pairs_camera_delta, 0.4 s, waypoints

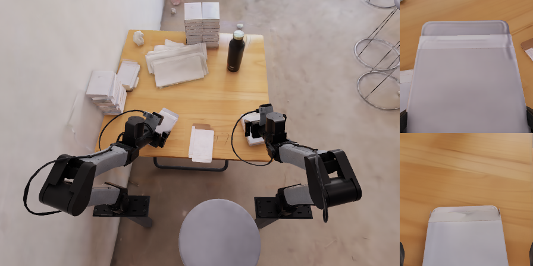R 243 -55 1013, -16 -48 87, 98 -18 8, 98. L -171 -19 1012, 40 -35 85, 87 44 -23, 86. Camera 956, -1 -47 -88

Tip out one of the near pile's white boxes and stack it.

R: position x=+0 y=+0 z=+0 rotation rx=+0.0 ry=+0.0 rz=-0.1 | L: position x=+49 y=+20 z=-22 rotation rx=-3.4 ry=-5.3 rz=-9.7 grip=-2
